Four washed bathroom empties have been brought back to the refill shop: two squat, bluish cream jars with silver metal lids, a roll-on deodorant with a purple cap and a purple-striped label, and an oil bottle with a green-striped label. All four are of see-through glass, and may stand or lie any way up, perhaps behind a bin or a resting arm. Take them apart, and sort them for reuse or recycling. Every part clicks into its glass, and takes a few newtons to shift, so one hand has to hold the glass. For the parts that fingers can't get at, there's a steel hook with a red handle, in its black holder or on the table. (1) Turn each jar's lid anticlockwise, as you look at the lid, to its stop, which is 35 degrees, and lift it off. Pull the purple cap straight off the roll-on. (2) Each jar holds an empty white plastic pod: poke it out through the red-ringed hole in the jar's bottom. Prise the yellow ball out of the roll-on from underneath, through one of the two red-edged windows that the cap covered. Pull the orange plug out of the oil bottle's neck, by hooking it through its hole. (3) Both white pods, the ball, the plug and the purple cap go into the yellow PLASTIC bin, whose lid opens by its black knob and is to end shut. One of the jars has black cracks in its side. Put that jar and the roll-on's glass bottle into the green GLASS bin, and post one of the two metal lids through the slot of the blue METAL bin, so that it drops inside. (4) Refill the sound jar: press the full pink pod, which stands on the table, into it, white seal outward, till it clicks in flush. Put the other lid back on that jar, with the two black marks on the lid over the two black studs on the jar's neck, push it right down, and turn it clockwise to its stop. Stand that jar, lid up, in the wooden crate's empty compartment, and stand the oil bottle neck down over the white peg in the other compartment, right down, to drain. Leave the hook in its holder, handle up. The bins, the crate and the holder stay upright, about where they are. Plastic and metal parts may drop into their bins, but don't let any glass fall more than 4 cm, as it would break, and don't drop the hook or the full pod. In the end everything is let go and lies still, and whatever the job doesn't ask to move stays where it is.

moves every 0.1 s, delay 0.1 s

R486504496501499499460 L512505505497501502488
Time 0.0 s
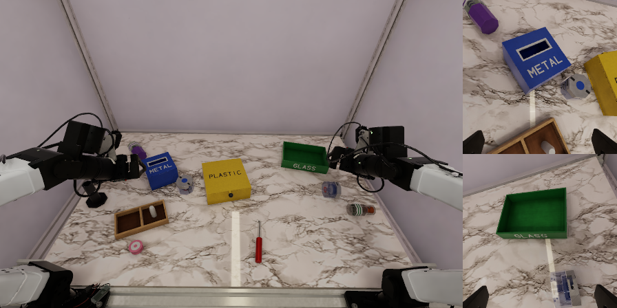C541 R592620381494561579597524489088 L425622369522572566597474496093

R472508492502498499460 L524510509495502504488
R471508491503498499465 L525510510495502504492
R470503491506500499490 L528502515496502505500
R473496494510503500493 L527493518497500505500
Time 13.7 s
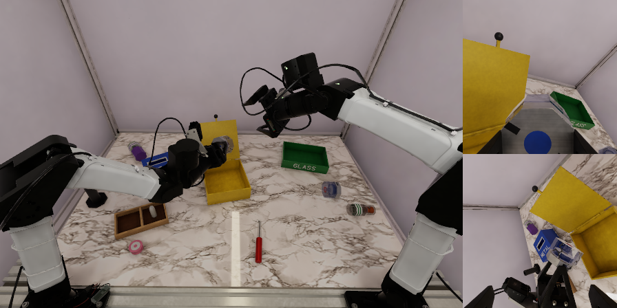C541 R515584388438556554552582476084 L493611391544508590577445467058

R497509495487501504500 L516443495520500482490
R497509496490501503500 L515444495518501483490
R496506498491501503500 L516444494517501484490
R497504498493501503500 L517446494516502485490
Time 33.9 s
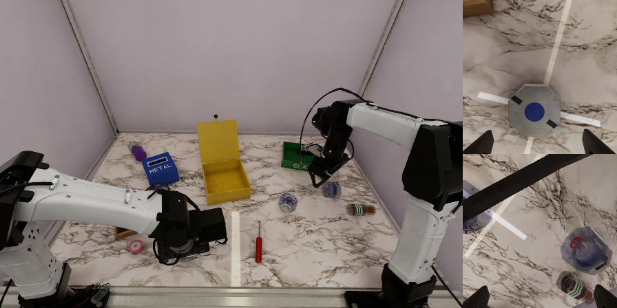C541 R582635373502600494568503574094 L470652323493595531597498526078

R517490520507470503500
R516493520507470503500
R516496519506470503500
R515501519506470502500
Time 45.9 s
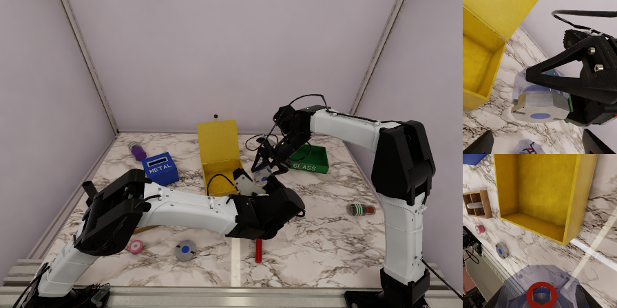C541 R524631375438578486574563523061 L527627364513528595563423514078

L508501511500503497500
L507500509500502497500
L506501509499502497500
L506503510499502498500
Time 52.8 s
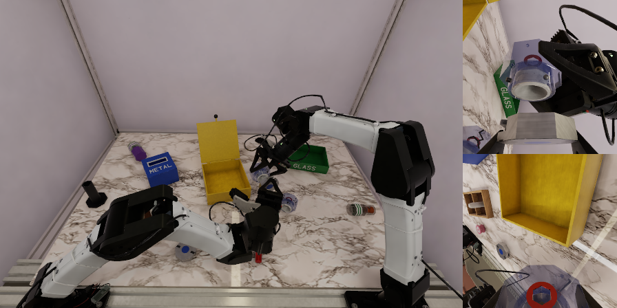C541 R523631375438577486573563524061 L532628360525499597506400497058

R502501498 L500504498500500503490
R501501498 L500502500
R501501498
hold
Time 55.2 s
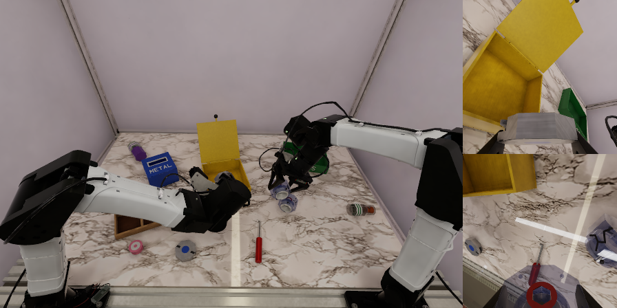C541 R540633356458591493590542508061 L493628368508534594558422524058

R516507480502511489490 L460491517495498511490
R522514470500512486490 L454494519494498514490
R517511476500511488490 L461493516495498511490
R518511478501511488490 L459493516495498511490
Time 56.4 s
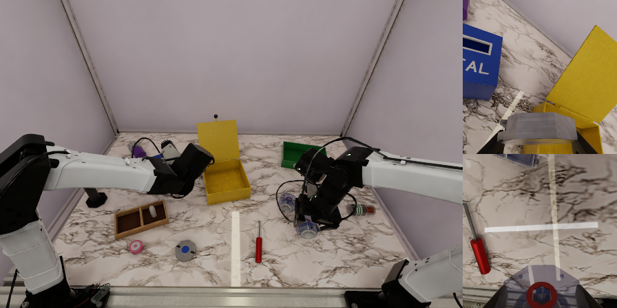C541 R556643330487599498598513485061 L461628387487549586579453539058

R512524495501511487490 L463493516495499512490
R512531493501511486490 L457493520495498514490
R509525496501508488490 L465491516497498510490
R505524502502507492490 L467490518497498510490
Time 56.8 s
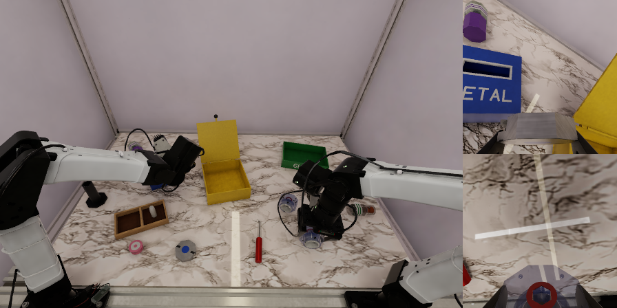C541 R559648327494600498598506480061 L451630392479551583583465542058

R502524507502505494490 L468491519496499511490
R501527507502504495490 L464492523496498513490
R501526506501503495490 L459495528495497515490
R501522506502503495490 L460501528494497517490
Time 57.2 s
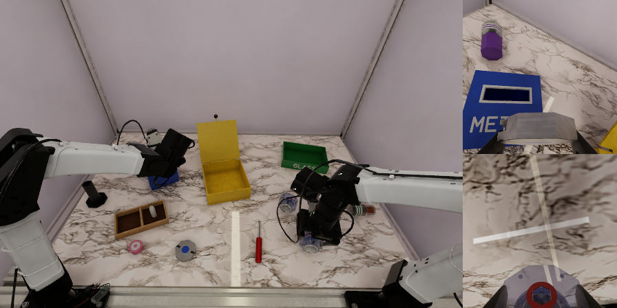C541 R559653327494600499597506477061 L440630398471553580587479545058

R502517506502502495490 L469504523494497516490
R504516504501502494490 L475507518495497516490
R506518502500502493490 L480508514496497515490
R506516501500502493490 L484501510498497512490
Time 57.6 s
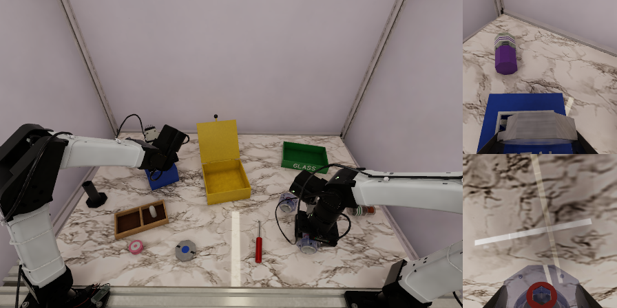C541 R558655328493600500597506477061 L435636402464555575589496546058

R506515501500502493490 L486495508501496508490
R505511502500502493490 L488487507504495504490
R505510502500502494490 L490484506505495502490
R506510501500502493490 L490485506505495501490
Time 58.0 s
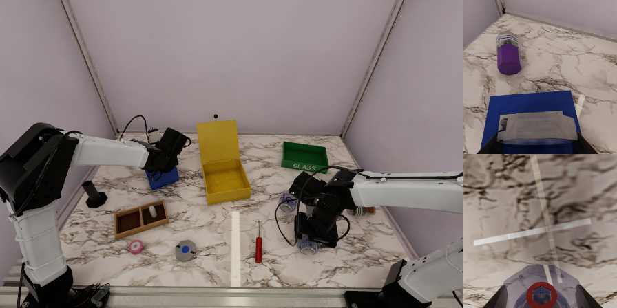C541 R558656328494600500597506477061 L434637403462555574589501545058

R505510501500502494490 L491486505505495501490
R505509501500502494521 L492488505504496501490
R503506501500501496521 L494492503503497500490
R502502501501501498520 L496495501
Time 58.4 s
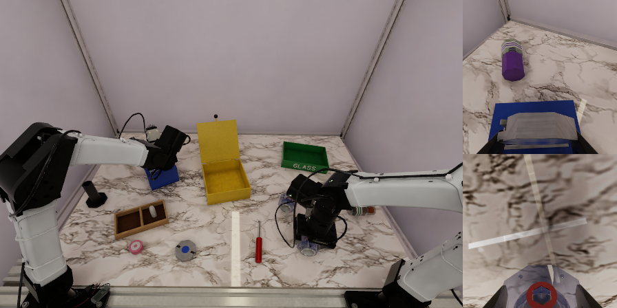C541 R559658328498600499597501476079 L432634404458552575588501548058

L499498500
L500498500
L501498499
L501498500
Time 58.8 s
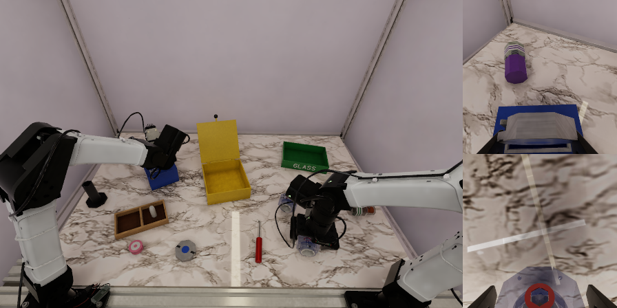C541 R560658328500600500597500475080 L431634404457551575587501549058

R505489495497500498500
R508480492496500497500
R510473491495500496500
R507474494497500498500
R503474498
R501477500500500501500
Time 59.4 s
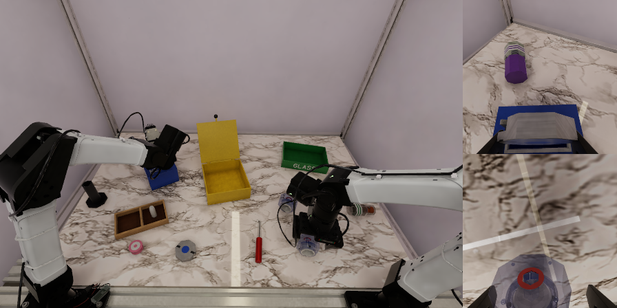C541 R561653327503600497597497475080 L431634404457551575587501549058

R498477502501500502500
R498478503502500503500
R497479503502500503500
R497480504502500503500
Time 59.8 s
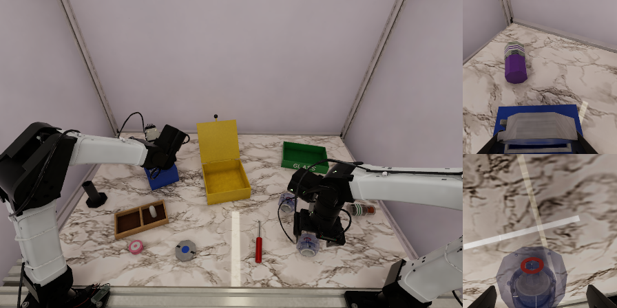C541 R561650327502600498597498475080 L431634404458551575587501549058

R496480504502500503500
R497480504502500503500
R498482503502500503500
R498484502
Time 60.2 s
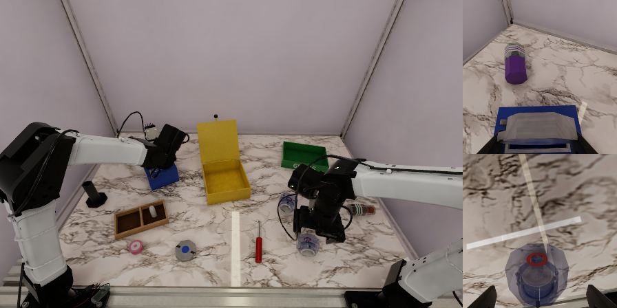C541 R560648328501600499597499475080 L431633404458551575587500549058

R499487502
R499488502
R499489502
R498489502
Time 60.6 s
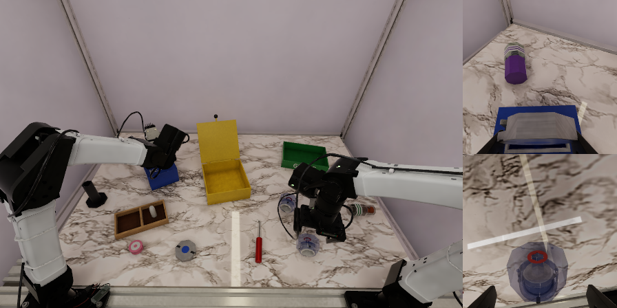C541 R560647328501600499597499475080 L432634404458551575587500549058

R498490502
R499493501
R500498499
hold
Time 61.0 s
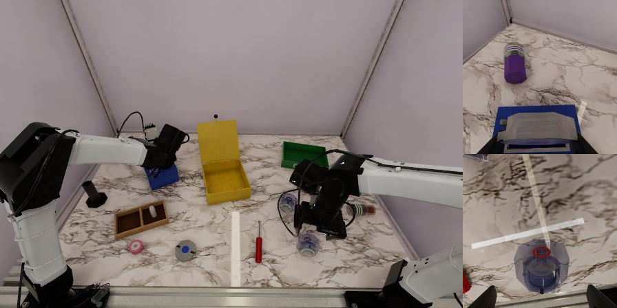C541 R559644329499600501597501475080 L432634404458551575587500549058

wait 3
L501503500501499500490
L501505500502499500490
L501508500
L500511498500499502490
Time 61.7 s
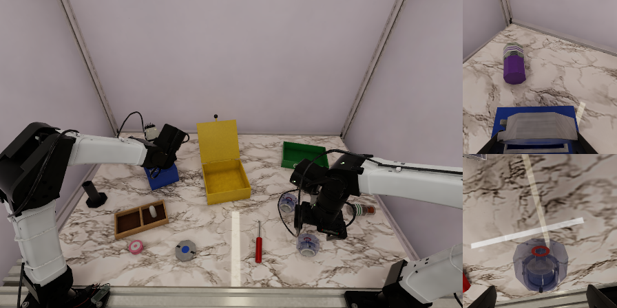C541 R559644328499600500597501475080 L432633405459550576587497549058

L499515496499499503490
L498516495498499504490
L498516495498499504490
L498514495497499504490
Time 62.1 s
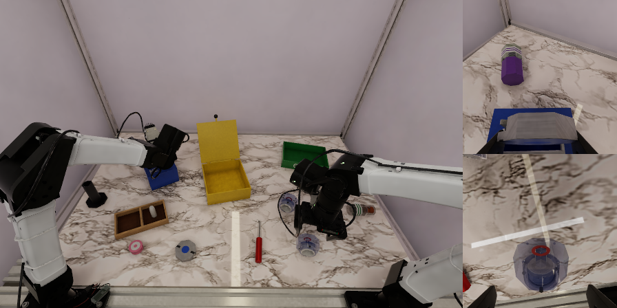C541 R559644328499600500597501475080 L432633405459550576587496549058

L498514496497499504490
L498514495497499504490
L498514495497499504490
L498514496497499504490
L498512496497499504490
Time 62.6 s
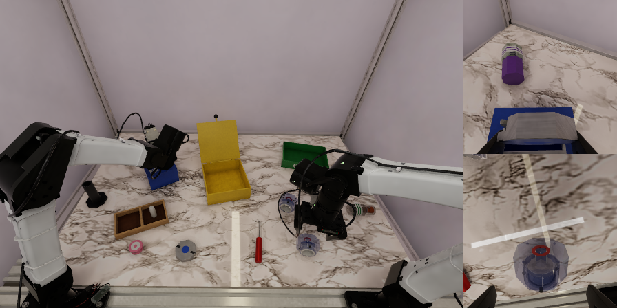C541 R559644328499600500597501475080 L432635405458550576587497550058

L498508498498500503490
L499502498
hold
L500497500
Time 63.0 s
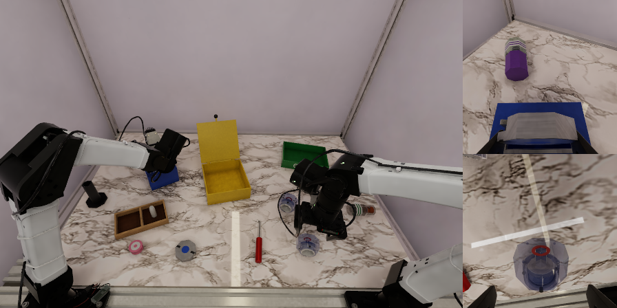C541 R559644328499600500597501475080 L431637404456551574586500551058

L500497501
L501497501
L501497501
L501497501
L501498501
L501498501
L501498501
L501498501
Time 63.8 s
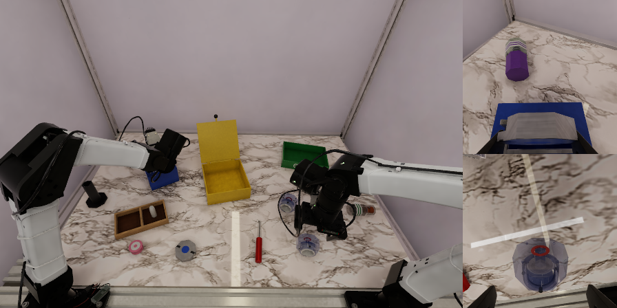C541 R559644328499600500597501475080 L431637404456551574586501550058

L501498501
L501498501
L500498501
L500498501
L501498500
L501498500
L501498500
L500501500
L500503500500500500490
L500505500
L500508499498500501490
L499511499497500502490
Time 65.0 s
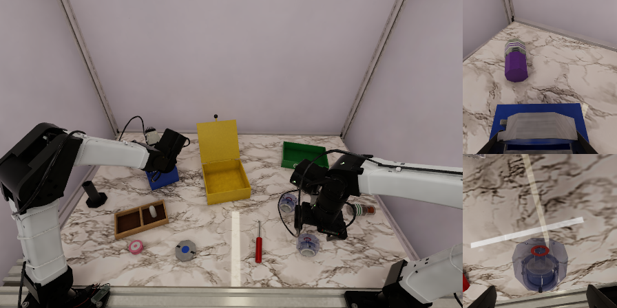C541 R559644328499600500597501475080 L431637405456550575586500550058

L499513499497500502490
L499516499496500502490
L499518498496500503490
L499517498496500503490
L499516498496500502490
L499513498497500502490
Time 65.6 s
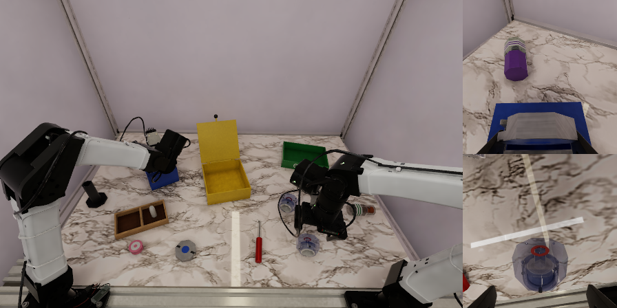C541 R559644328499600500597501475080 L431638405456550574586501550058

L499513498497500502490
L499513498497500502490
L499513498497500502490
L499512498497500502490
L499508498
L499504499
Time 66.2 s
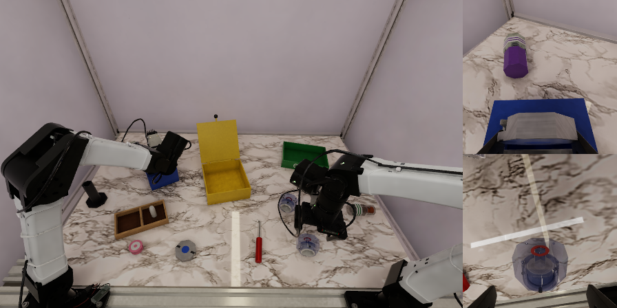C541 R559644328499600500597501475080 L431641404456551573586503550058

L499502499
hold
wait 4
L500500500500500500518
L500500500500500500518
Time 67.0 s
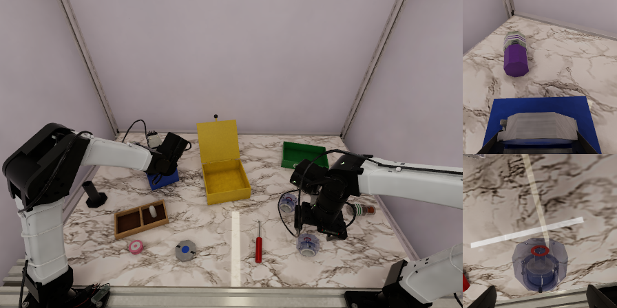C541 R559644328499600500597501475080 L431641404455552573586504550058

L500500500500500500517
hold
hold
hold
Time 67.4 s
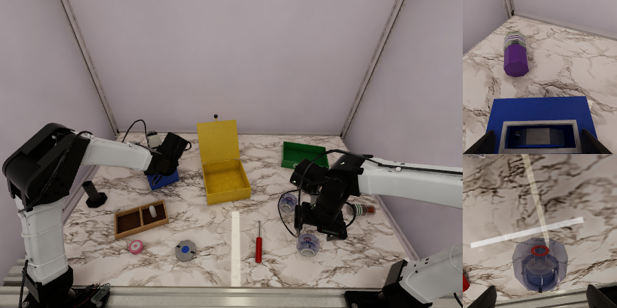C541 R559644328499600500597501475080 L431641404455552573586504550074

hold
L500485499
L500470499
L495459502496499498516
L491447507495498495516
L481451517492496490510
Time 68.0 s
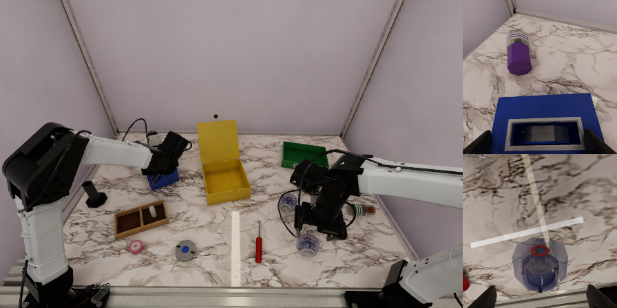C541 R559644328499600500597501475080 L431635405455554571586508550090

L470466520487495487500
L471485513487496489500
L472505512485496488500
L477522512482498487500
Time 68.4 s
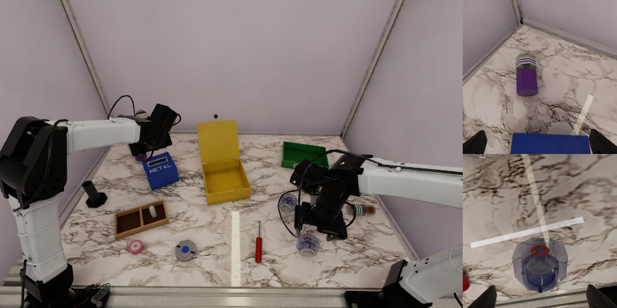C541 R559644328499600500597501475080 L421627411454562564583504555090

L481524514483498487500
L477523518486497486500
L478520516488497486500
L484518516490498486500
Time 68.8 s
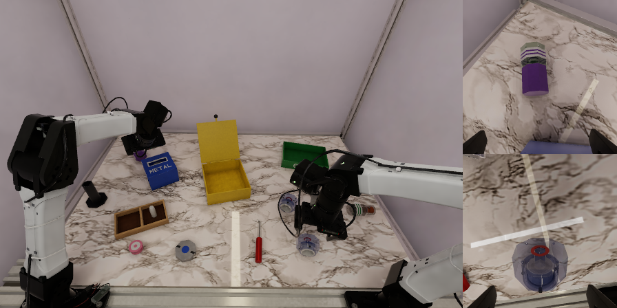C541 R559644328499600500597501475080 L414635417458574552582505558090

L488515514492498487500
L492513511493499489500
L495510509495500491500
L497507508497500492500
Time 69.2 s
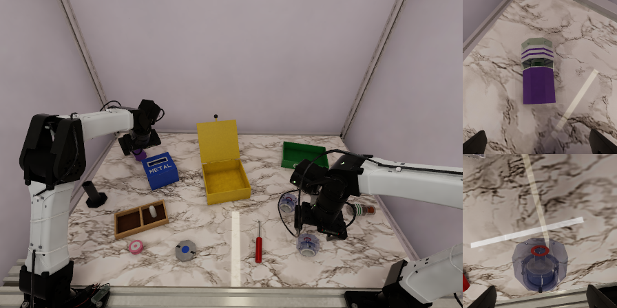C541 R559644328499600500597501475080 L410641421463581545580504560090

L497505507498500493500
L497503507498500493500
L497502508499499494500
L496501508499499494500
